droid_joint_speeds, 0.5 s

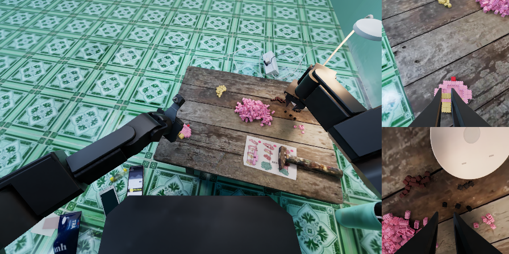R joints -35 28 33 -66 -46 -55 75, 612 -356 46, 12 -8 -99, -66 -75 -2, 21. L joints 22 -30 -56 95 35 8 -41, 529 66 52, 52 -45 -73, -67 -74 -2, 12. Torso joints 273. Base. Camera 217 24 570, 50 1 -87, 0 -100 0

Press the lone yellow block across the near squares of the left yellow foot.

[-0.16, -0.04, 0.16, 0.21, -0.13, -0.22, 0.02, 0.78, -0.02, -0.03, 0.00, -0.03, 0.02, -0.05, 0.05, 0.91, 0.000, 0.000, 0.000, 0.000]
